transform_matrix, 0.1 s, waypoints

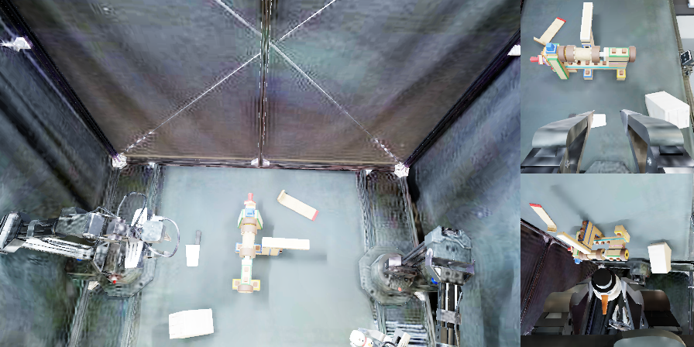R -216 -274 282, 51 65 -56, -84 50 -20, 34. L 1 254 332, 1 -59 -81, -100 0 -1, 29. Camera -220 6 1246, 44 0 -90, 3 -100 2
right matrix: -0.152 -0.844 0.515 -0.216 -0.573 0.500 0.650 -0.274 -0.805 -0.196 -0.560 0.282; gripper: 0.034
left matrix: -0.006 -1.000 0.006 0.001 -0.809 0.002 -0.587 0.254 0.587 -0.008 -0.809 0.332; gripper: 0.029

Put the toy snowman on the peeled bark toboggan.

right matrix: -0.204 -0.746 0.634 -0.178 -0.724 0.551 0.416 -0.223 -0.659 -0.374 -0.652 0.282; gripper: 0.000
left matrix: -0.009 -1.000 0.010 0.002 -0.813 0.002 -0.582 0.255 0.582 -0.014 -0.813 0.332; gripper: 0.030
